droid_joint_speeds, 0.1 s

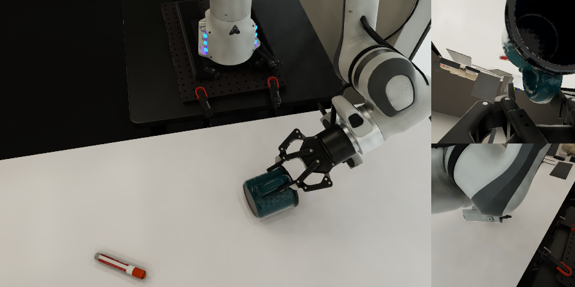R joints 34 29 -10 -127 -63 110 133, 486 -10 125, 15 -89 -43, 91 29 -29, 44. Camera 836 -219 816, -55 12 -82, 21 98 0

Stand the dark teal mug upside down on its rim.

[0.01, -0.09, -0.03, -0.11, 0.03, 0.10, 0.60, 0.55]
